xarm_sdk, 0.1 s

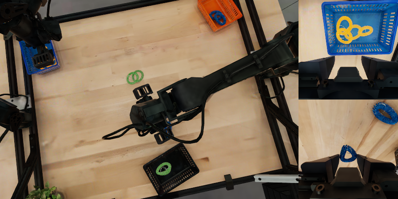R -88 24 75, -6 45 -89, -97 -24 -6, 37. L 212 300 87, 0 1 -100, 99 12 0, 55. Camera -130 9 714, 15 -2 -99, -20 -98 -1
right.set_servo_cartesian([-87.7, 24.1, 74.9, -175.9, 26.9, -74.0])
right.set_gripper_position(389)
left.set_servo_cartesian([212.0, 300.1, 87.3, 179.8, -0.4, 97.1])
left.set_gripper_position(587)

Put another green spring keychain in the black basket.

right.set_servo_cartesian([-64.5, -1.6, 76.7, -173.8, 24.7, -71.2])
right.set_gripper_position(0)
left.set_servo_cartesian([195.7, 268.6, 84.5, 180.1, 0.1, 97.1])
left.set_gripper_position(603)
